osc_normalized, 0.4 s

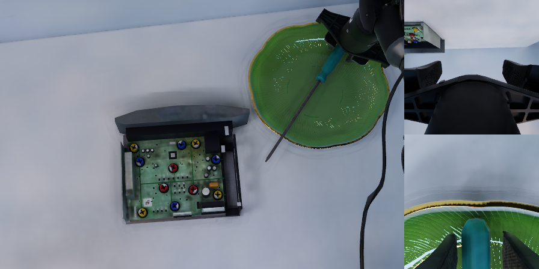R 526 -293 32, 19 1 -98, -68 -72 -14, 31. L 172 280 134, 90 -9 -43, 10 100 1, 100. Camera 95 30 960, 31 -5 -95, -14 -99 0

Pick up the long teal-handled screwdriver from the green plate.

[-0.002, -0.003, -0.016, 0.002, 0.008, 0.007, 1.00, 0.000, 0.000, 0.000, 0.000, 0.000, 0.000, -1.00]
